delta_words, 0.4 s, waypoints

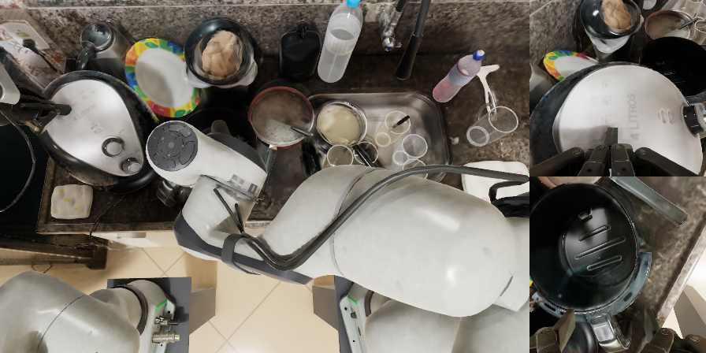R -154 757 241, -8 98 20, 40 21 -89, 74. L -435 653 347, 46 81 35, 60 0 -80, 1. Camera 974, 0 96 29, 100 0 0

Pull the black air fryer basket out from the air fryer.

R right 27 down 26 near 6 tipnear 7 cw 7 tipright 3 close 1 L right 2 down 11 away 3 cw 1 close 1
